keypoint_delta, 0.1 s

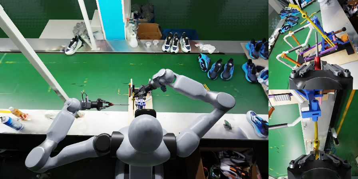R -13 965 557, -72 68 -11, -1 -16 -99, 10. L -194 1061 543, 77 57 30, -1 48 -88, 17. Camera 1330, -1 84 54, 100 1 0

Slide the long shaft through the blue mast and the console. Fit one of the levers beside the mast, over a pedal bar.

R505512501503501491503504510 L500500500501492515501508486
